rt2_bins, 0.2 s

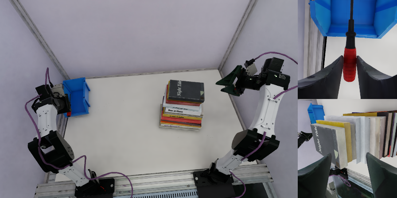R 354 -352 341, 65 53 -54, -15 -61 -78, 56. L 405 465 148, 58 9 -81, 15 -99 0, 21. Camera -101 14 976, 54 -2 -84, -7 -100 -2

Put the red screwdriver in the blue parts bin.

0 128 128 128 128 128 128 90 151 129 122 128 128 125 255
